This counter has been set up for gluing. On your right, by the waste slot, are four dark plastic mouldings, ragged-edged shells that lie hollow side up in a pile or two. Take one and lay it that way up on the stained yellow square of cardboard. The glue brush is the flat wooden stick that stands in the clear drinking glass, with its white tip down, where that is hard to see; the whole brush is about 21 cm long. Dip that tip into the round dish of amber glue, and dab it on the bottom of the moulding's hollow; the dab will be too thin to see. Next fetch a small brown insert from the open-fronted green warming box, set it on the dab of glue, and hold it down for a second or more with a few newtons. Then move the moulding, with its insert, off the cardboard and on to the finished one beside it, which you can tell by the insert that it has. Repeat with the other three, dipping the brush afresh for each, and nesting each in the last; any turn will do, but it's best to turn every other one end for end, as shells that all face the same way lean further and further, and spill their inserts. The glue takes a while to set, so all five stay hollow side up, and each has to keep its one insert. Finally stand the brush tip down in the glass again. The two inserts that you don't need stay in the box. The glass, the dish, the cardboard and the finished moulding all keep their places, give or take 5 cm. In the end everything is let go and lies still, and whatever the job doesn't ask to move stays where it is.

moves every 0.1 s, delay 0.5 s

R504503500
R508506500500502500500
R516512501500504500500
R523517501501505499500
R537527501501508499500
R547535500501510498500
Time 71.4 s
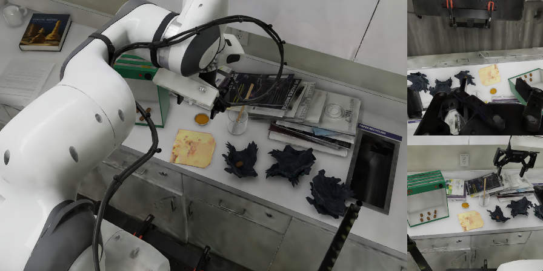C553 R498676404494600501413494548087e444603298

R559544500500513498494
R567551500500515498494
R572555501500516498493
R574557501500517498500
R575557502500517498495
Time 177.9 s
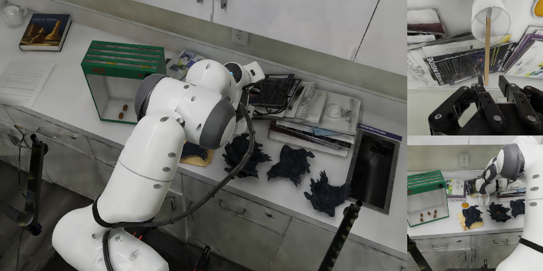C553 R543756498524579556408500539035e492645379

R501502503
R501501503
R501501503
R501501503
R501502503
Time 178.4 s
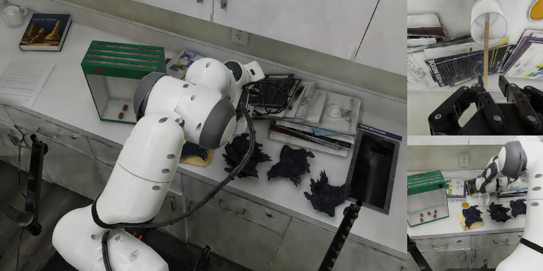C553 R542755497523580555408500540035e492643378

R501501503
R500502503e502504501
R497505503500498500500e504505501
R493509504499498502500e508507499
R488513504499497503500e512509498
R485515504498497504500e517511496
R484516504498497505500e520513494
R485515504498498505500e523514493
R487513504498499504500e525516491
R491510503498500503500e526516489
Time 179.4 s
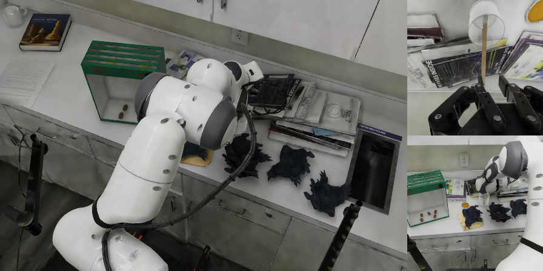C553 R540756497521581554407499537035e493643378

R496507503e527517488
R502503504e527517487
R507499504502503500500e526517486
R513496505503504499500e525517485
R517493505504505498500e523516485
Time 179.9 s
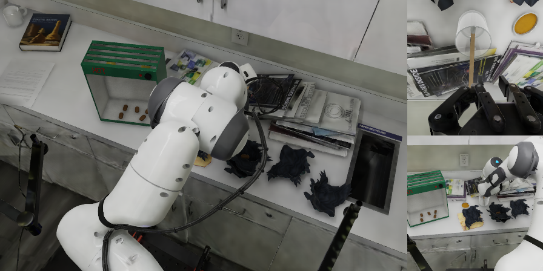C553 R533761497514584552405497532035e500646374

R520491505505505498500e521515486
R521490505505505497500e518514487
R520491505505505498500e515512489
R516493505504505498500e512511492
R510497505503504499500e508509496
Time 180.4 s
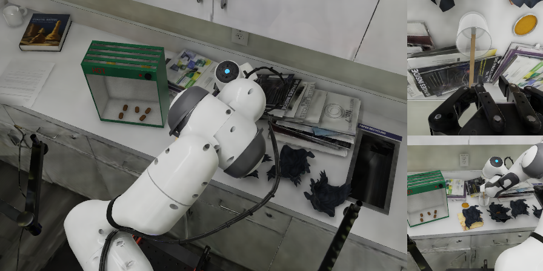C553 R534760496516584551405498533035e509650368

R504501504502503500500e504507499
R500503504
R498505503
R497504503
R498505502
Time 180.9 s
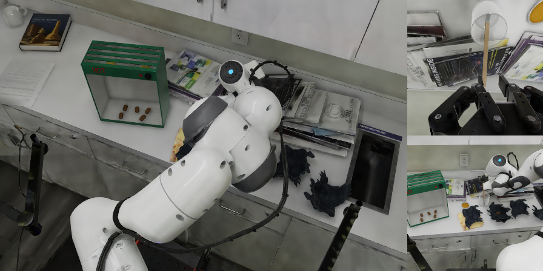C553 R542755497523581554407501537035e515653363

R498504502
R498504502
R498503502
R499501502
hold
